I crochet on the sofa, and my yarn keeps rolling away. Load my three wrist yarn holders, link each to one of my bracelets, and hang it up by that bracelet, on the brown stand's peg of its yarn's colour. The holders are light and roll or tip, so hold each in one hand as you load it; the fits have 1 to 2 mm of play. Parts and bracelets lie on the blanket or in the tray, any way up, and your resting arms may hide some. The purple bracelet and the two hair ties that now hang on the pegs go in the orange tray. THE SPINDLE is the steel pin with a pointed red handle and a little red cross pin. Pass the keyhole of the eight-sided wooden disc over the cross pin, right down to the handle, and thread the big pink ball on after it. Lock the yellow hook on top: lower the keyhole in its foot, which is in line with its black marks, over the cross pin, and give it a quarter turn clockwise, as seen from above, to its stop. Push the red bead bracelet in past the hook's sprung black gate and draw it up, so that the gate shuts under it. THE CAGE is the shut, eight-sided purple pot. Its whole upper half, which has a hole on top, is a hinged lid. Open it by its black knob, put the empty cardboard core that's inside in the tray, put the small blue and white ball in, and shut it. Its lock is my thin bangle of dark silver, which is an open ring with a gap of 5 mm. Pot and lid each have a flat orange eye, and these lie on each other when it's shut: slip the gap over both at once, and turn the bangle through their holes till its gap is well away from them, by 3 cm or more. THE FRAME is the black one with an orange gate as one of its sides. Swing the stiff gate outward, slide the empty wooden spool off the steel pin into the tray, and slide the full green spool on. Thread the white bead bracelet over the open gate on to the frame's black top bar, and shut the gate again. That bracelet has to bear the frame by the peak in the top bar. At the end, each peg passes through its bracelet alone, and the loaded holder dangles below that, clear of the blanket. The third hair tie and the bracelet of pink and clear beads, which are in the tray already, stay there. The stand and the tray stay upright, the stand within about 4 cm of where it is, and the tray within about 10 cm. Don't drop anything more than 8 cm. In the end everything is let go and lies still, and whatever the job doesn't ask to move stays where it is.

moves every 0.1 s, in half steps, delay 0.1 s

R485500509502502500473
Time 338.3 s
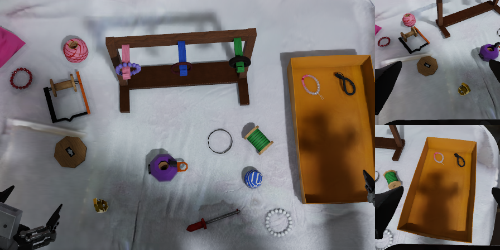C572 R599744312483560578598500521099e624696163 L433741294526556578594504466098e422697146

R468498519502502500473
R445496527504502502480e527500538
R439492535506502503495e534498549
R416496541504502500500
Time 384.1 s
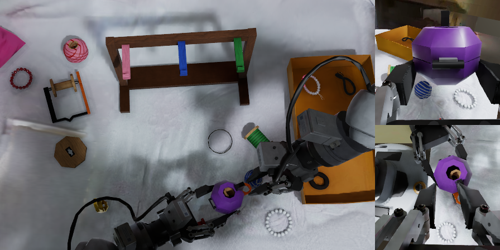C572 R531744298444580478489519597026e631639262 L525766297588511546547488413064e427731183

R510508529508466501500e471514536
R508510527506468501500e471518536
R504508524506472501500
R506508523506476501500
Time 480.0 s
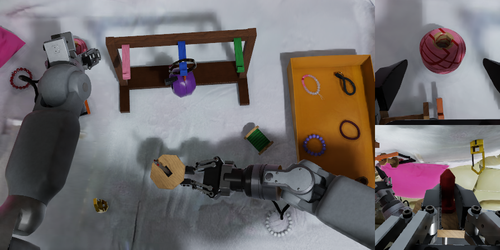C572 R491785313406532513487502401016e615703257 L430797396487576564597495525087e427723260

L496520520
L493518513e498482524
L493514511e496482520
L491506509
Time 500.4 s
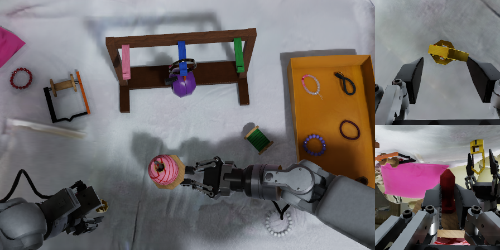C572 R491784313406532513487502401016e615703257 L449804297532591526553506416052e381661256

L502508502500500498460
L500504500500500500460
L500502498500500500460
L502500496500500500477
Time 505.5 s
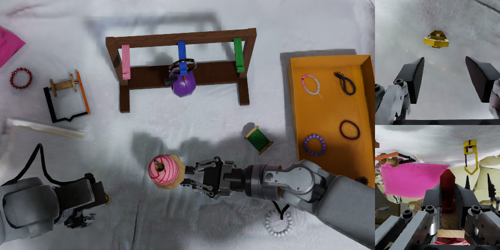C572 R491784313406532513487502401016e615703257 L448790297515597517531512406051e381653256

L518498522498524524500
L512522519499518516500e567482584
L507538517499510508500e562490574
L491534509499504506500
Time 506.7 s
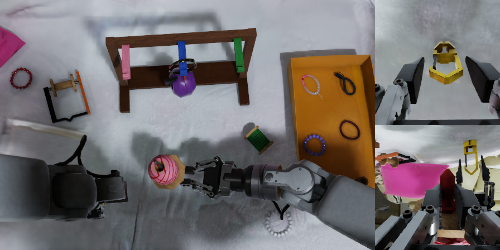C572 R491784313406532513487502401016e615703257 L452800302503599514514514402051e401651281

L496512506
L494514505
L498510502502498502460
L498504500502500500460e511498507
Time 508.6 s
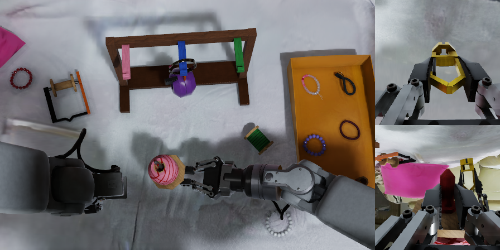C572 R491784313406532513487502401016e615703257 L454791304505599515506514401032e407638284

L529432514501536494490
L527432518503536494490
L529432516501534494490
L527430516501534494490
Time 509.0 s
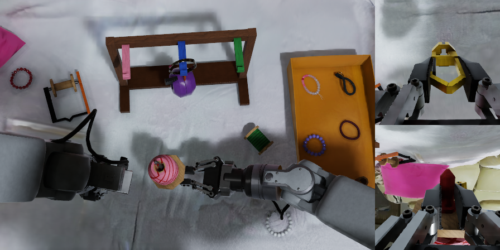C572 R491784313406532513487502401016e615703257 L459779307512598514484515402032e409626281

L527430518503536494490e491454469
L525432518503536494490e487460467
L529430518501534492490
L528430522503534492490
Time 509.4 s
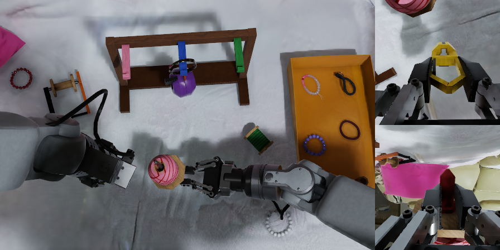C572 R491784313406532513487502401016e615703257 L466763310520598509458517411032e409615275

L528430528504536494490
L528438524503534494490
L530444527503532494490e497488488
L528462524502528496490e498500498
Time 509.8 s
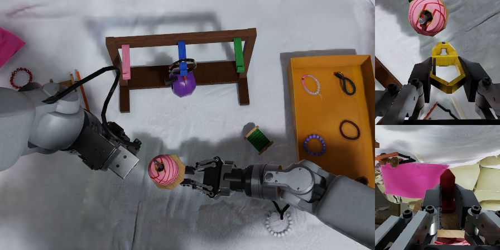C572 R491784313406532513487502401016e615703257 L472750314527596503437520425032e411609272

L530474523502526496490
L523486516502520496490
L517492511500514496490
L507498507500508498490
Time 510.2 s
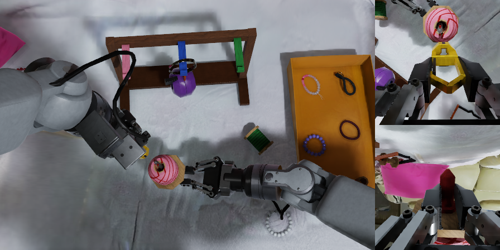C572 R491784313406532513487502401016e615703257 L478745317530595500427523436032e411609272

L502500504
hold
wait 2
L509502491500500504490
L515504483
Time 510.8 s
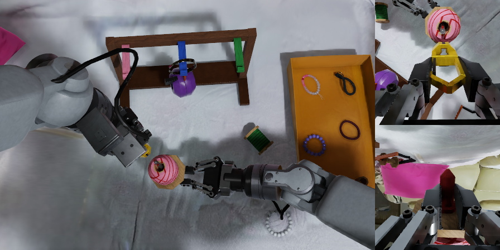C572 R491784313406532513487502401016e615703257 L478745318530595499425523438032e412609273

L520506478500500504490
L516506481
L513502485500500504490
L509506489
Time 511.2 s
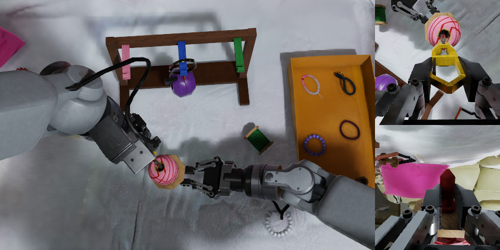C572 R491784313406532513487502401016e615703257 L481746315527596500425521438032e415608274

L509508491
L507512491
L509510493
L507508493
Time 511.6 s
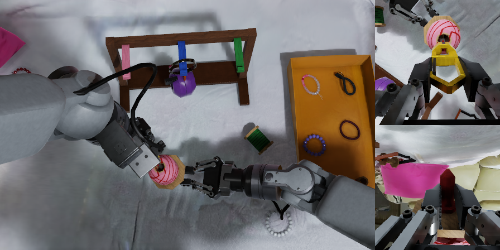C572 R491784313406532513487502401016e615703257 L483748314526597500425520437032e416608275

L504504494
L502502496
hold
hold
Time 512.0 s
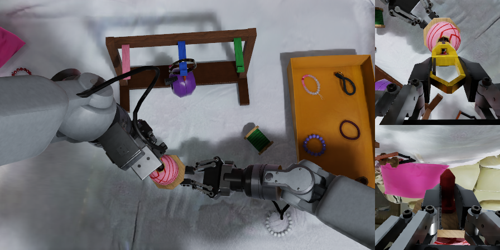C572 R491784313406532513487502401016e615703257 L483748313526597500425520438032e417609276

L500504498
L502504498500500502490
L502508498
L504512498
L502512500
L502510502
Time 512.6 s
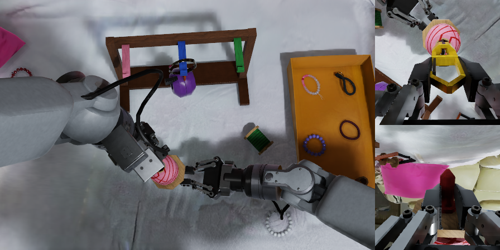C572 R491784313406532513487502401016e615703257 L484750312525597499424519438032e418609277

L502510504
L502510502
L502510502
L504512500
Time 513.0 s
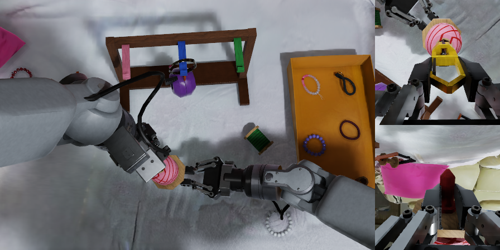C572 R491785313406533513487502401016e615703257 L485752313525597500424519437032e419610278

L504510500
L504510500
L504512500
L504510500
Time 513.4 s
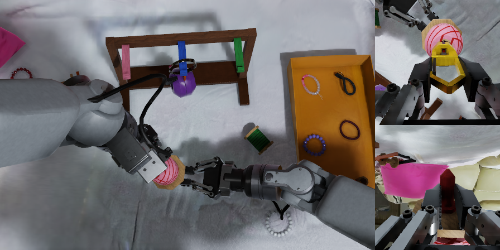C572 R491785313406533513487502401016e615703257 L485754313525597500424519437032e420612280

L504510500
L504512500
L504510500
L502504500e494510503
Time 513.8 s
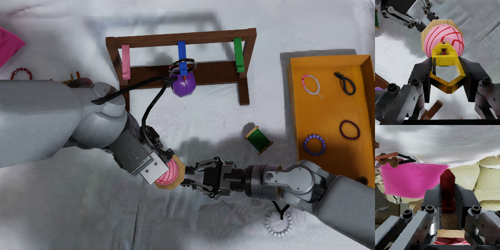C572 R491785313406533513487502401016e615703257 L486756313525597500424519437032e420613281

Le492508501
hold
hold
hold
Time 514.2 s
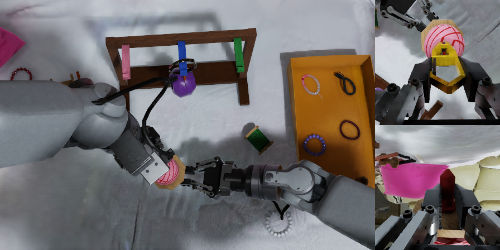C572 R491785313406533513487502401016e615703257 L486757313525597500424519438032e420614281

L500498500
L498496500500504500490
L498496500504518498490
L498496500508528499490
L500498502510532499490
L500498500512536501490
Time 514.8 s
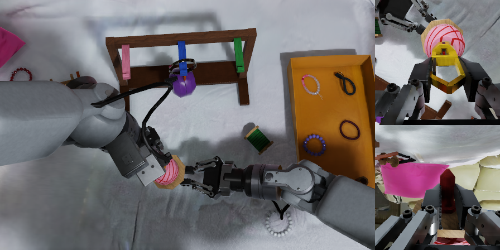C572 R491784313406532513487502401016e615703257 L486756313526597500416522450032e419614281

L500500500512538501490
L500498498510538499490e488506497
L500498500510536499490e482510496
L500500500510536499490
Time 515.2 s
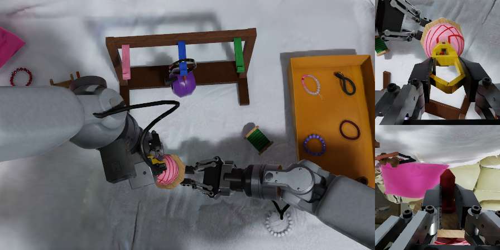C572 R491784313406532514486502401016e615703257 L486756313525597501406525477032e419614281

L502500498510538499490
L500498498510536499490
L500498500512536499490
L500498500512536499490
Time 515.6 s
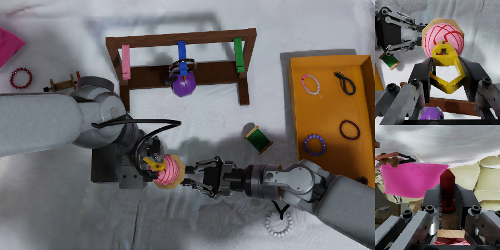C572 R491784313406532514486502401016e615703257 L486756313526597502404526506032e418615281

L502498500510536499490e484510497
L502498500510536499490e484510497
L502500500510536499490
L502498500510536499490
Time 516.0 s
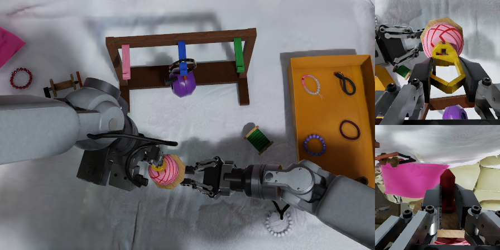C572 R491784313406532513486502401016e615703257 L486756313527596502409525534031e415616280

L502498500510534499490
L502498500510532499490
L502498500510530499490
L502498498508526499490
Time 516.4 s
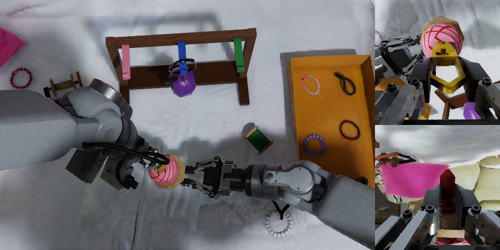C572 R491784313406532513487502401016e615703257 L486756313528596503421521558031e415616280

L502498498506522499490e516486501
L502498498506522501490e522484504
L502498502506522501490
L504498502506518499490
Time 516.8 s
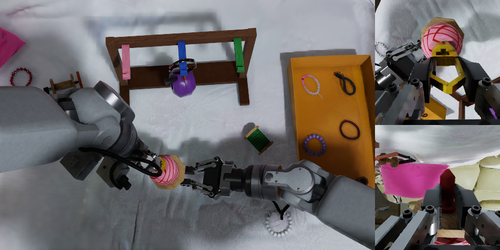C572 R491785313406532513487502401016e615703257 L486756313528596503432518571031e417615280

L504498502506518499490
L502498500506520499490
L502498500506520499490
L502496500506518499490e514488501
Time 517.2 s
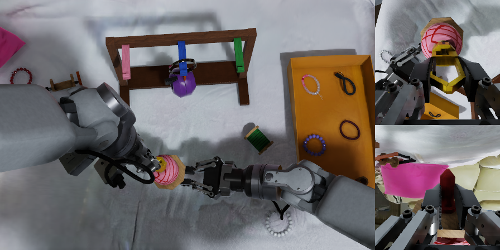C572 R491785313406532513487502401016e615703257 L486757313529596503443515581031e417614280

L502496500506518501490e514488501
L500500500500500500490
L500500500500500500490
hold
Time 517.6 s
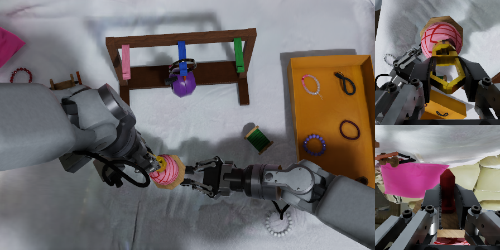C572 R491784313406532513487502401016e615703257 L486756313529596503449513585031e419613280

hold
hold
hold
L500498500498494500490
L500496500496490500490
